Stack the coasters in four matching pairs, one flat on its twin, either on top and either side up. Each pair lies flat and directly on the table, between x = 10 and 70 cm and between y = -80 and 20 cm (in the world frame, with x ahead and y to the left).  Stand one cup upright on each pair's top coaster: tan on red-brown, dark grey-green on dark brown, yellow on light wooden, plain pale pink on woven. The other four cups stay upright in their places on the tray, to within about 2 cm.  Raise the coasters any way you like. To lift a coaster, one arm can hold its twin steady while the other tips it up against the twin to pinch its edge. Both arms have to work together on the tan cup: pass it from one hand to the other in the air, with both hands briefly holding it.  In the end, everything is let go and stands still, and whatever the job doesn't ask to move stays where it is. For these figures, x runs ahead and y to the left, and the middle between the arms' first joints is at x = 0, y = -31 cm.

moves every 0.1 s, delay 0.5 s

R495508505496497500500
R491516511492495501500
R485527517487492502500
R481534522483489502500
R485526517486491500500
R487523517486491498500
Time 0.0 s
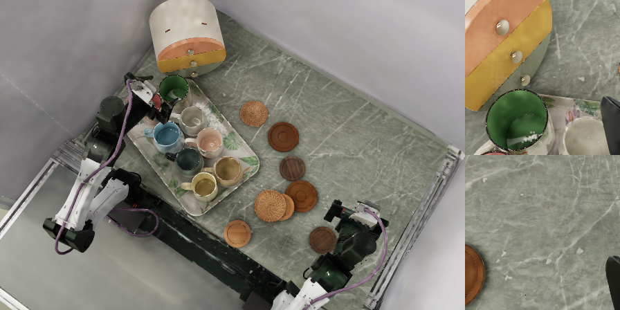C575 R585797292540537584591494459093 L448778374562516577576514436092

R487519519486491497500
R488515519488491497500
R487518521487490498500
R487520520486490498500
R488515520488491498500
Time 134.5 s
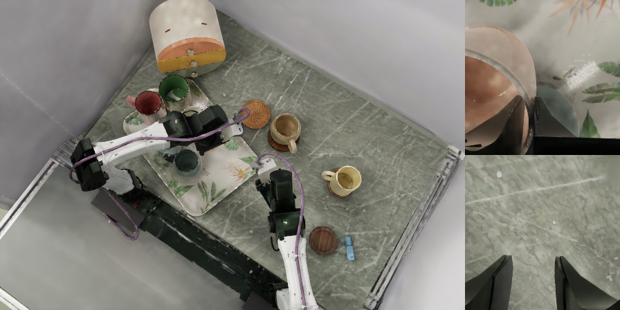C575 R530815310492578562588477541027 L483819343546588512528498404006

L534484526
L532484525
L530488527
L528491528
L531493529
L523495522
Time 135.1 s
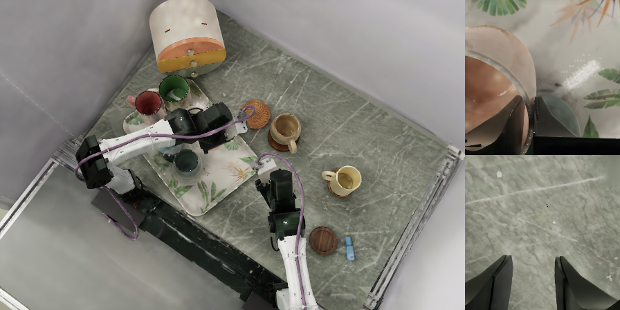C575 R530815310492578562588477541027 L489818346546588512527499404006

L522497521
L523498522
L531497528
L524499523
L521505521
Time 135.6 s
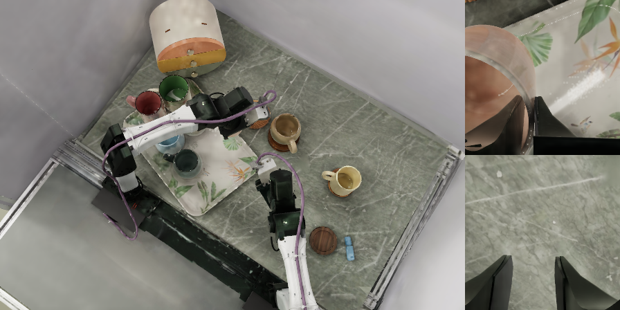C575 R530815309492578562588477541027 L503816357547587514527500404006

L519509520497500501495
L520507520
L520517520
L514525516
L509518512
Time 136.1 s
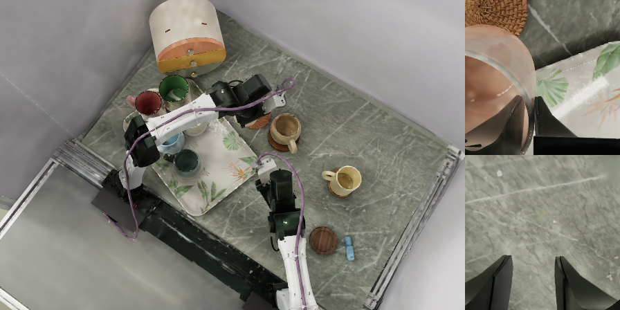C575 R530815309492578562588477541027 L514817365546588514527501404006

L510518512
L509517511499500497495
L508516510499499496495
L505521508
L502522507
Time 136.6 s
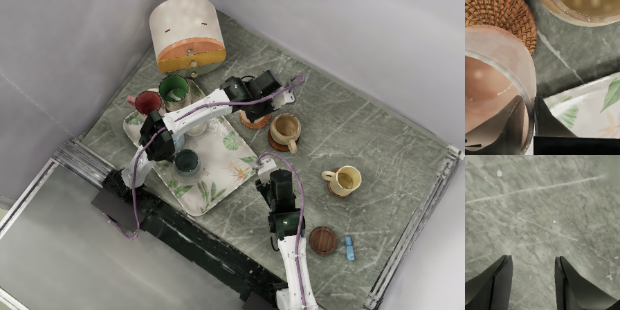C575 R530815309492578562588477541027 L521825370543589512527500404006

L502519506
L502513506
L502510506
L501510506
L500510505
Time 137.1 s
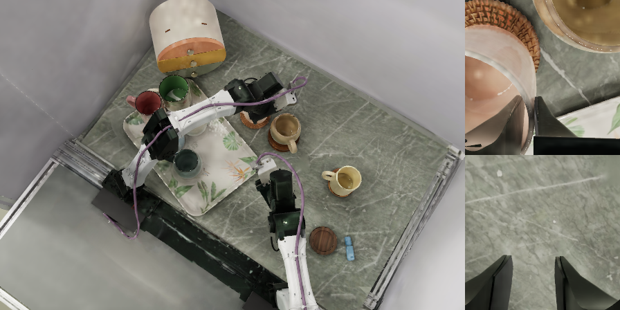C575 R530815309492578562588477541027 L523831371545588513527500404006

L499512505
L500511505
L500511505
L500508505
L499507505
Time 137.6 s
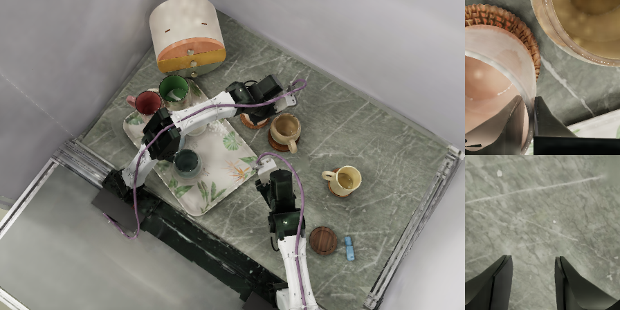C575 R530815309492578562588477541027 L523835372546588513527500404006

L499505505
L499505504
L498505504
L498505504
L498505503
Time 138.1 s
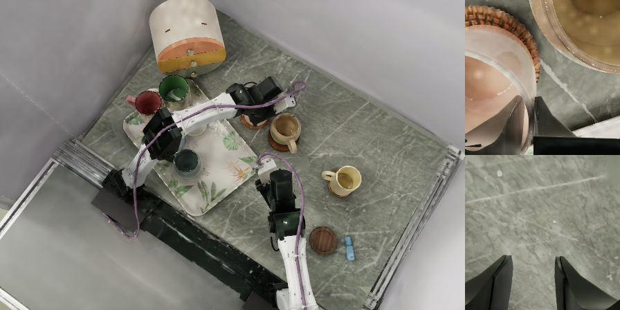C575 R530815309492578562588477541027 L523837372546588513527500404006

L499504502
L500502500
hold
hold
hold
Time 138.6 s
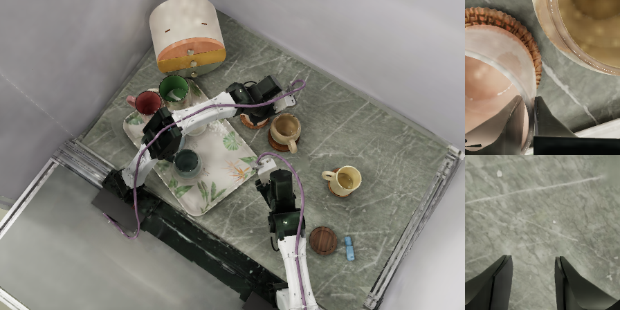C575 R530815309492578562588477541027 L523837373546588512528499404006

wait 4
L501501499500501500522
L501501499500501500522
L500501499500501500520
L498501498
L497502498
L497502498
L497502498
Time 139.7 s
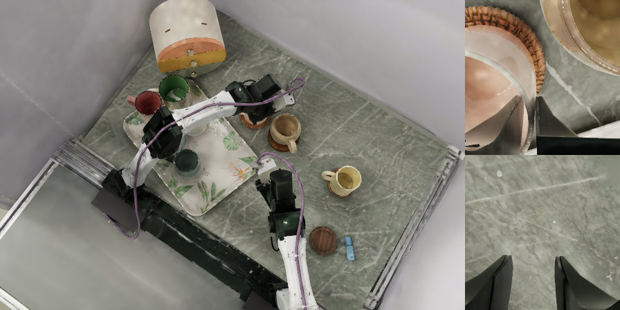C575 R530815309492578562588477541027 L523838374547587512528498404025

L497502498
L497502498
L497493498
L497483498
R491501504 L497471499
R482503508 L500459501
R470505514 L497462501501499500523
R464506519 L491471500500499501523
